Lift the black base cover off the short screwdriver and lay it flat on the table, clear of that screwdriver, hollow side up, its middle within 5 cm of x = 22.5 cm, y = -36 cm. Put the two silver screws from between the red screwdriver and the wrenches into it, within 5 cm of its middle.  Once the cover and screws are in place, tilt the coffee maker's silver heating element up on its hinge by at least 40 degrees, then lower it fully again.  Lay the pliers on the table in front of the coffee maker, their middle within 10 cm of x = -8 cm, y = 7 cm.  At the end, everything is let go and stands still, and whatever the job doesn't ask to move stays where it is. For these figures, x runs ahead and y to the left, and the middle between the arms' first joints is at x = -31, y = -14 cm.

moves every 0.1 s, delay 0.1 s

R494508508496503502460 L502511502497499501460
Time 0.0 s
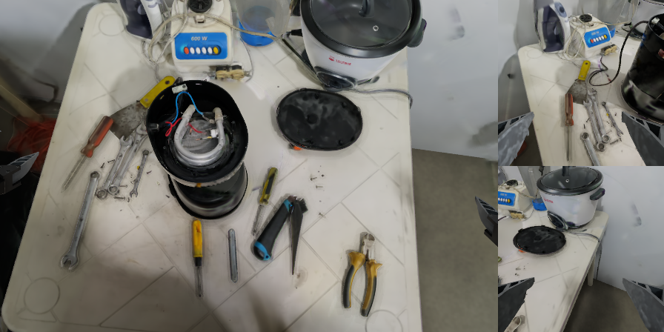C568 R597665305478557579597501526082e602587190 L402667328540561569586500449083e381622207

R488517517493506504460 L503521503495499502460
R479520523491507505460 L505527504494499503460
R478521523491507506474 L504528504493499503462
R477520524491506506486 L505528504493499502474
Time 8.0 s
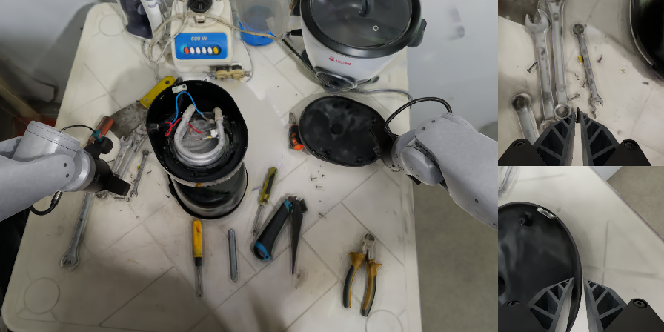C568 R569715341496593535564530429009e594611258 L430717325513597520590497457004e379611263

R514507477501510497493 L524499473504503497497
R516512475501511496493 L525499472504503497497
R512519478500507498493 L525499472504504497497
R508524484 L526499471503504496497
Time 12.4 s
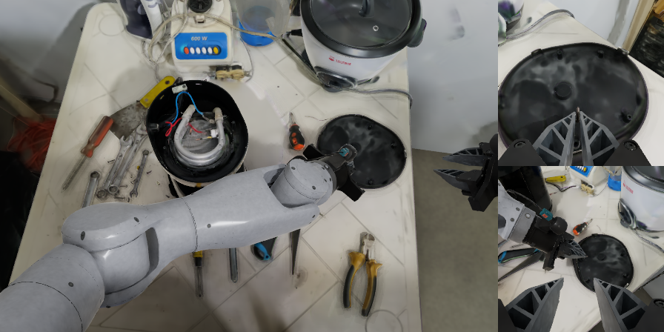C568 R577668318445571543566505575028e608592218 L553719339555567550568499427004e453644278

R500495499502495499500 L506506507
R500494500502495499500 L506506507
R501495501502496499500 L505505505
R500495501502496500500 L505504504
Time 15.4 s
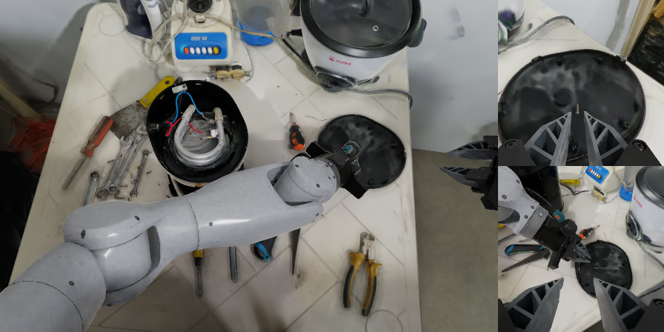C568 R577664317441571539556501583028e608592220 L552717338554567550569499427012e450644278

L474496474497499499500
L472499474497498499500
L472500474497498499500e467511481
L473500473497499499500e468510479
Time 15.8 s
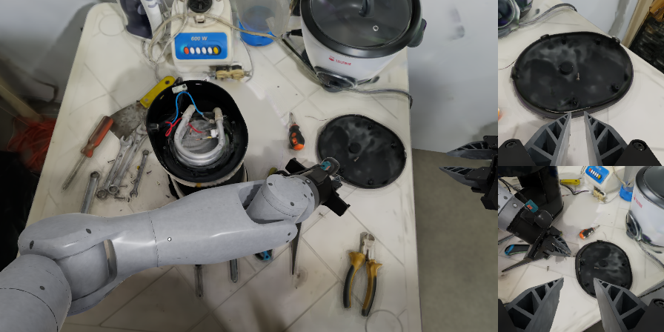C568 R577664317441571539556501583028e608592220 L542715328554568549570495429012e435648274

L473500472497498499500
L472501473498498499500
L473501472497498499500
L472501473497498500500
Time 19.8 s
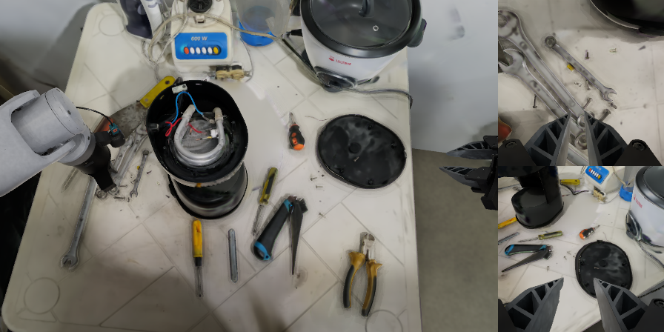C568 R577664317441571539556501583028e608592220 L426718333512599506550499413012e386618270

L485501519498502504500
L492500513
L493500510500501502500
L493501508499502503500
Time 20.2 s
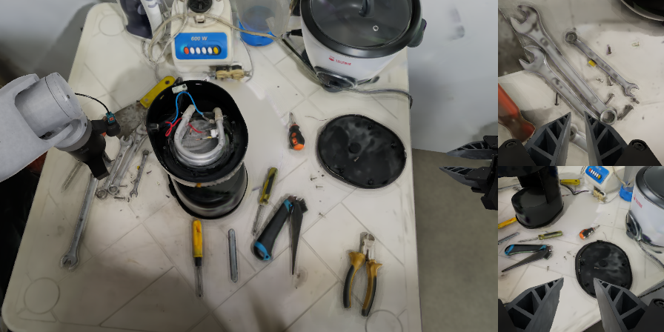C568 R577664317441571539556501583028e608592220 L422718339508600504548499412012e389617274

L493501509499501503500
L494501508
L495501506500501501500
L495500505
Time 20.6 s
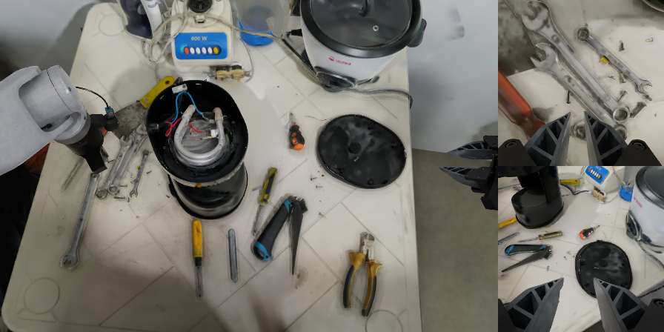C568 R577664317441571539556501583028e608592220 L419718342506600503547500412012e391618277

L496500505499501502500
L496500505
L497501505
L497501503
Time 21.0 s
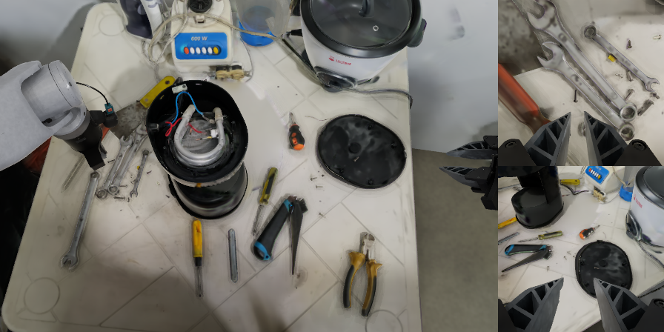C568 R577664317441571539556501583028e608592220 L418718344504600502546500411012e392617278

L498500501
hold
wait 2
L501508501500501501500
L503516502
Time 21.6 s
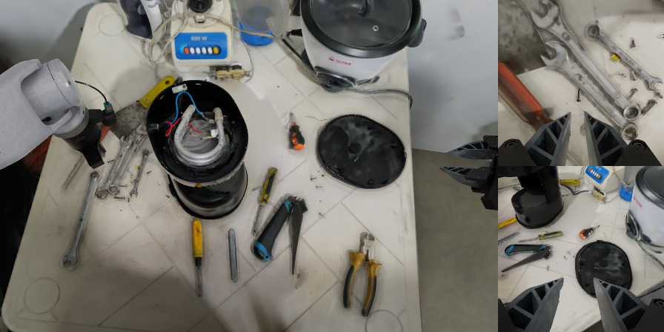C568 R577664317441571539556501583028e608592220 L418719344504600502546500411012e393618279

L504520502499502500500
L504520501
L502516500
L501513499
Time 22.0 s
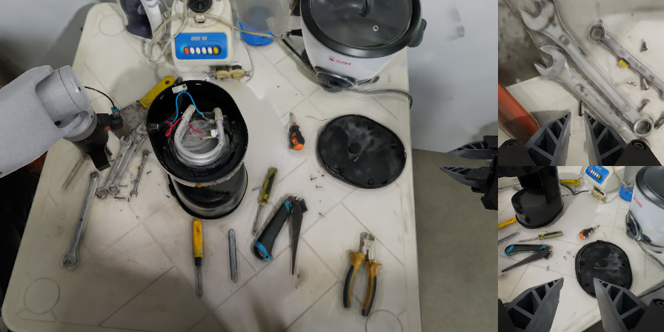C568 R577664317441571539556501583028e608592220 L420725345504600502544500410012e398621281

L499508499
L500505499
L500503500
L500503500
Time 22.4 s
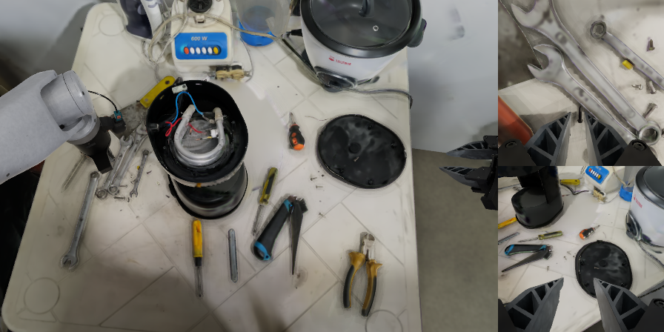C568 R577664317441571539556501583028e608592220 L420728345504600501544500410012e399623281

L500502500500500501488
L500501499500500501488
hold
hold
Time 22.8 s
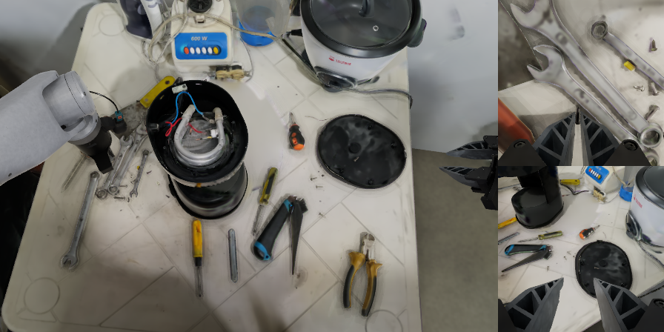C568 R577664317441571539556501583028e608592220 L420729345503600502544500410004e400623281

hold
L499498499
L499495499
L498488500
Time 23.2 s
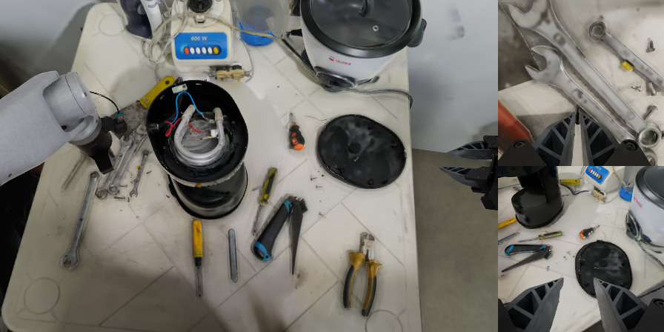C568 R577664317441571539556501583028e608592220 L420728345503600501544500410004e399622281

L498483500
L496477500
L494473499
L495482500
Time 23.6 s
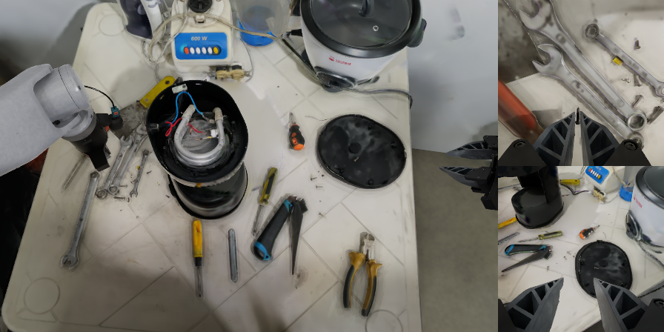C568 R577664317441571539556501583028e608592220 L419721344503600501544499410004e396619280

L497493501
hold
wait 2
L509499490502502495496
L519498480504504491496
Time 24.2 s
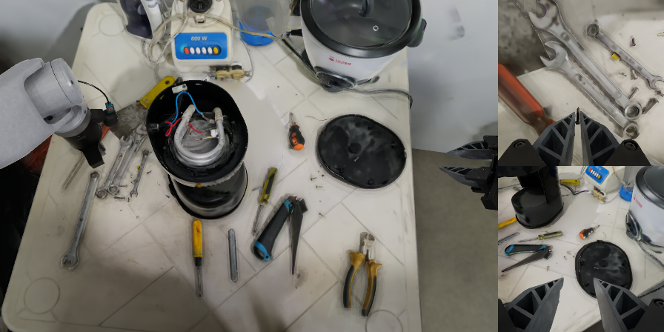C568 R577664317441571539556501583028e608592220 L420718343506600503543500410004e392617277

L523498472504504489496
L524497471504504489496
L523497471503504489496
L523498471503505489496
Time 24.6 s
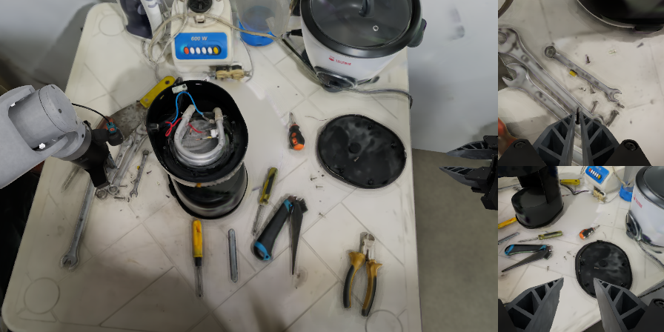C568 R577664317441571539556501583028e608592220 L429717332522597507537498407004e384616268

L523498471504505489496
L523498471504504489496
L523498471504504489496
L523497472504504489496
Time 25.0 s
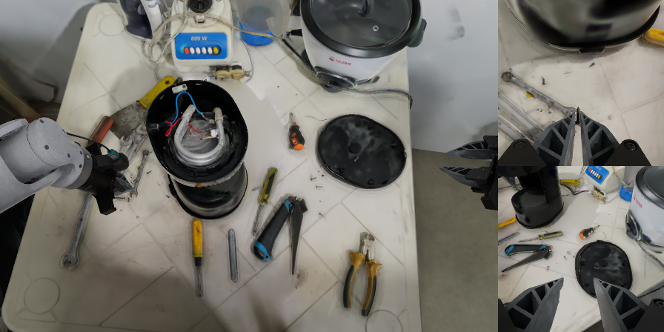C568 R577664317441571539556501583028e608592220 L438716321538592511531498405004e379613261

L523497471503504489496
L523498472503504489496
L524498473503504489496
L526499472503504489496
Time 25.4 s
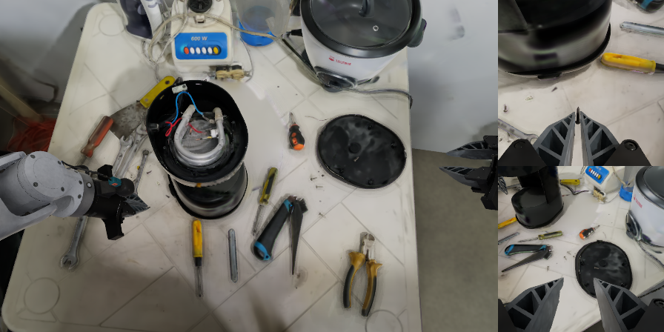C568 R577664317441571539556501583028e608592220 L448715310553584512525499403004e376612255

L528499474504505489496
L529499476504505489496
L530499480501497494496e500509490
L532500482499489498496e501511490
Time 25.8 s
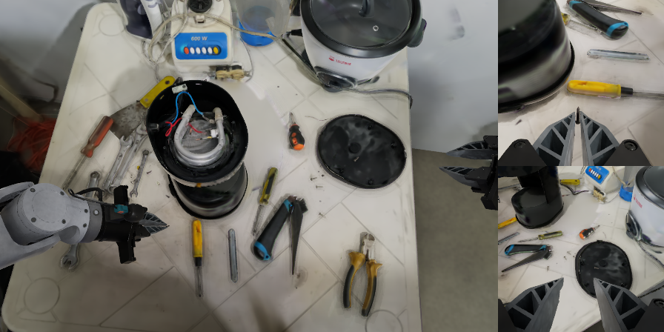C568 R577664317441571539556501583028e608592220 L458715302563576515523501403004e375613253

L539498483499485499496
L538499483498484501496
L540498486497485501496
L541498489497485501496
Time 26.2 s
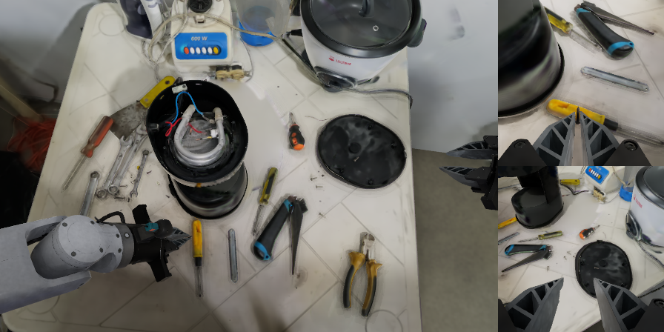C568 R577664317441571539556501583028e608592220 L469715297557578527542500409004e377618250

L542497494498484501496
L543497495498484500496
L543497498498484500496
L542498501498483501496e539549487
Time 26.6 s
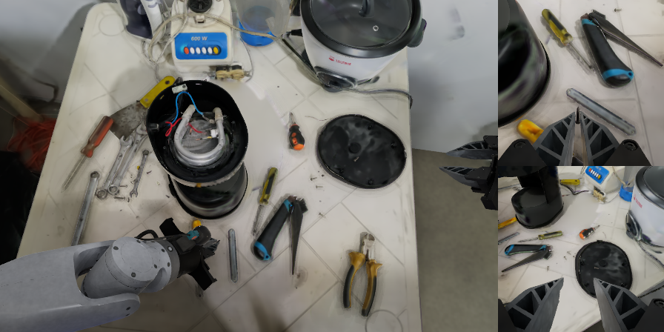C568 R577664317441571539556501583028e608592220 L483715295546581537563501422004e385632249

L542498505499488500496e541544488
L541500506499491498496
L537501512501496498496
L537500514502500497496
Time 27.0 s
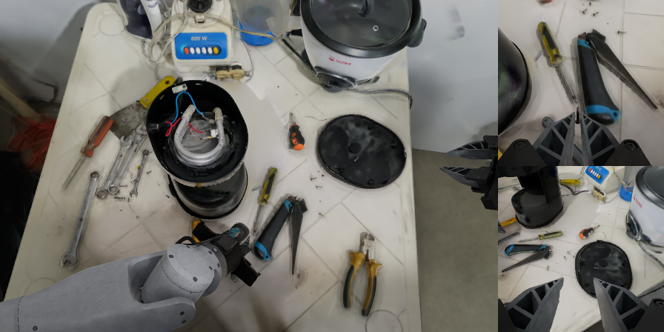C568 R577664317441571539556501583028e608592220 L500715297539581544574500433004e401648247

L533500519502501497496
L532501520502501497496
L530501523503501498496
L530501524502502498496
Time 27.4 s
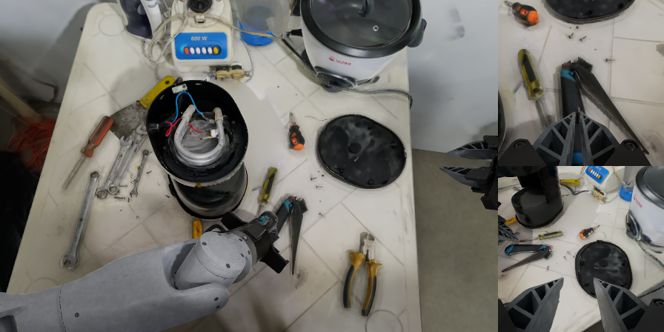C568 R577664317441571539556501583028e608592220 L511715303542579545573500432004e410652251

L530500525502502498496
L529500525503501498496
L530501524503501497496
L530501523502501497496
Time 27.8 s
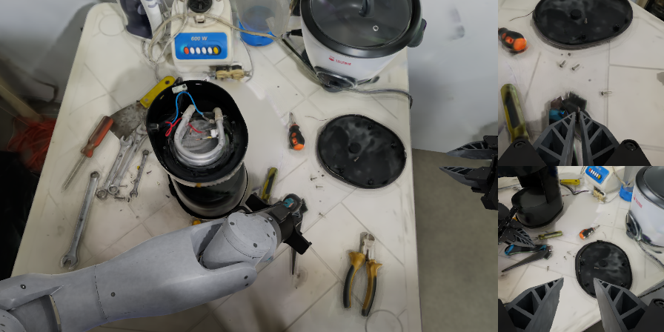C568 R577664317441571539556501583028e608592220 L523716312546576547572500430004e421654257

L529501524502501498496
L530500524503501498496
L529500524503501498496
L529500524502501498496
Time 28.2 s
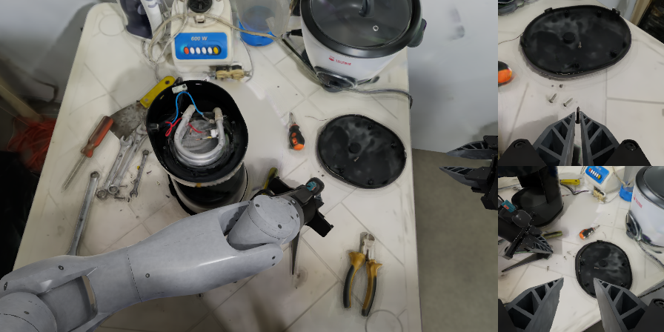C568 R577664317441571539556501583028e608592220 L535716321549573548571500429004e431654263

L529500524502501498496
L530500524503502498496
L530501524503502498496
L529501524502501498496e535492509
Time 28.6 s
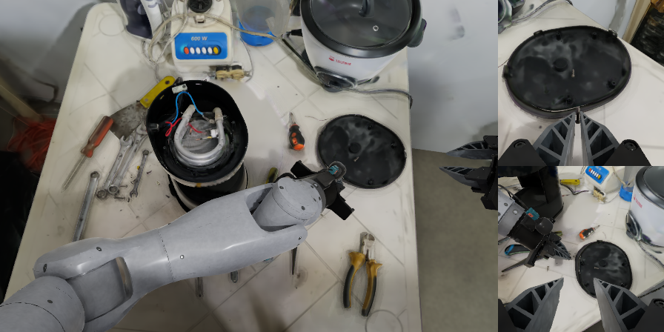C568 R577664317441571539556501583028e608592220 L548717331553569549569500427004e444652268

L518500514e523496503
L515502512501500499496
L515506515
L516505515501500499496
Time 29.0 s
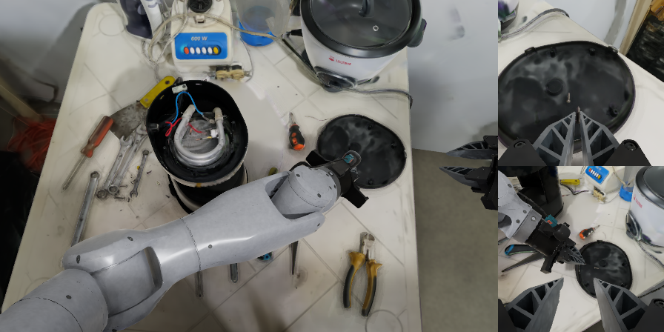C568 R577664317441571539556501583028e608592220 L554718336554568550568500427004e452649270

L511502509
L507505506
L507506506
L506506506
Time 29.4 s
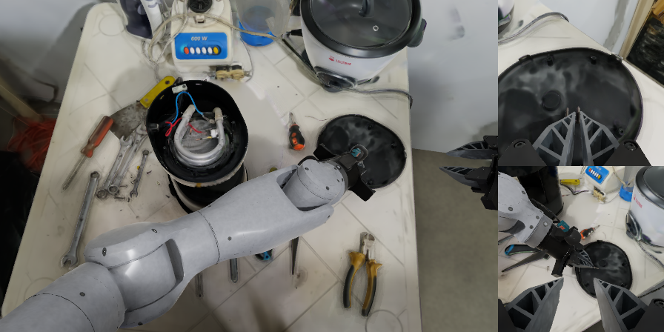C568 R577664317441571539556501583028e608592220 L558720339554567550568500427004e460646272

L506504506
L504504505
L504503503
L504503503
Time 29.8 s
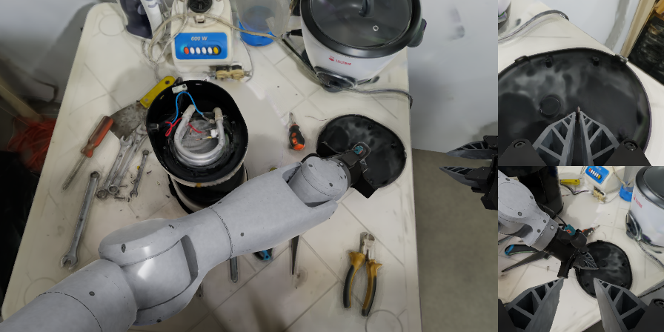C568 R577664317441571539556501583028e608592220 L560723341554567550568500427004e465644272

L505503503
L504503503
L503501502
L502500501
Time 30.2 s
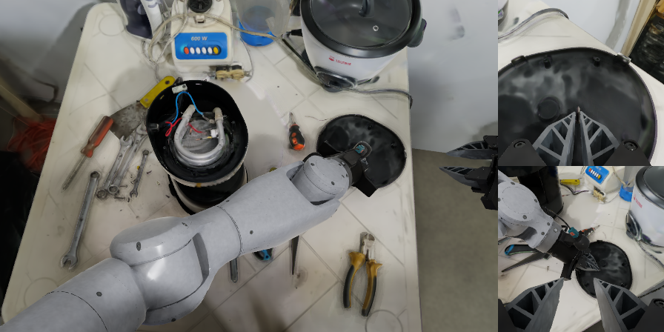C568 R577664317441571539556501583028e608592220 L561724342554567550568500427004e469642272

L502499500
hold
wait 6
R488499500 L500500500500500500514
R476499500 L500500500500500500507
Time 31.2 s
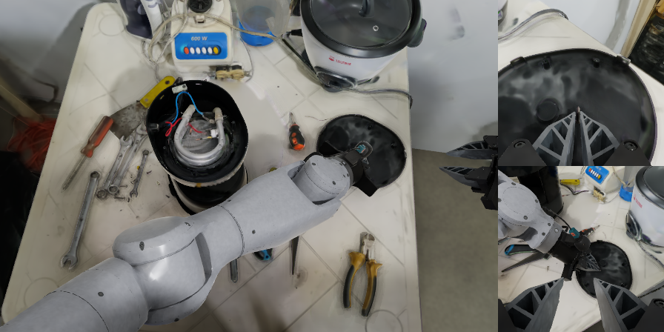C568 R576664318442571539556500583028e608592220 L561724342554567550568500427005e469642272

R468498499
R468498499
R467498500501499501500 L495489494
R465498500 L490477489
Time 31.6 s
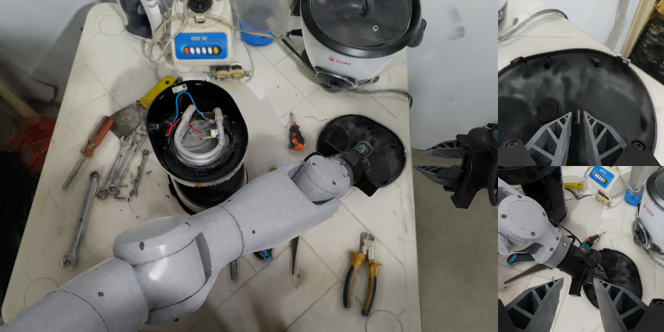C568 R565664318442571540557500582028e608592220 L561723342554567551568500427011e467643272

R465499499 L481478483499500500500
R465500498 L476485481
R465500498 L472493478498499501500
R465499498 L471497477497498502500
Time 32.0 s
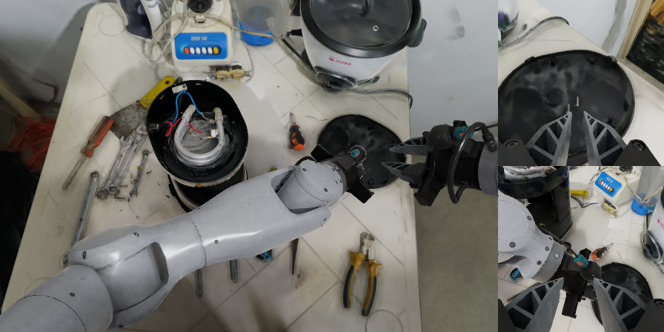C568 R552663319441570540557500582028e608593222 L554715336553568550568501427011e452649271

R465499498500499501500 L471499477497498502500
R465499499 L471499477497499501500
R465500498 L470500477497499502500
R465500498500499501500 L470499478497498502500
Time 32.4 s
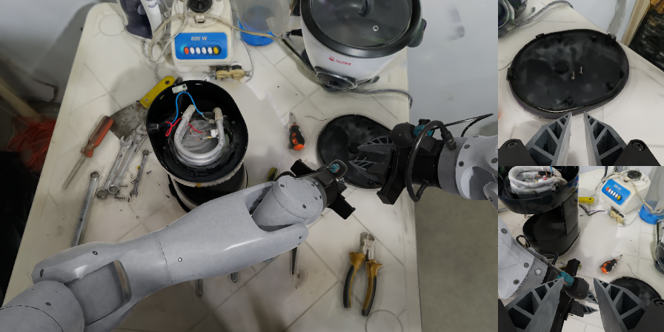C568 R537663320441570541557500582028e608593228 L541714326550572549570500428011e438654265

R465500498 L471498477497498502500
R465500498 L471499477498498502500
R464499498 L471499476498499502500
R464499498501498501500 L470500476497499502500
